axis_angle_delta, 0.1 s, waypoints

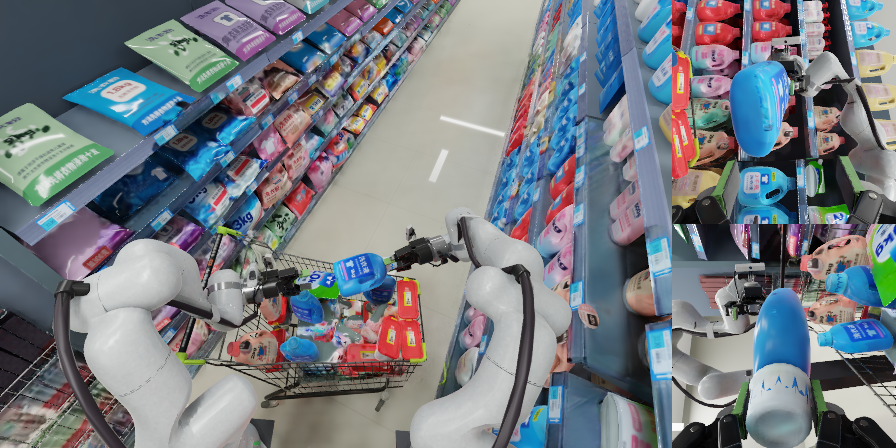R 569 -148 1128, -33 93 -18, 7 -16 -98, 53. L 485 114 1141, 30 -95 0, -1 0 100, 87. Camera -77 6 2151, 63 3 -78, 7 -100 2

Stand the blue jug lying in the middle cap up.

right position: 0.1 -2.5 0.1; rotation: -0.95 -0.25 -0.21 18.6; gripper: 1.2
left position: -0.7 -0.2 -0.2; rotation: -0.12 0.34 -0.93 1.3; gripper: 8.7
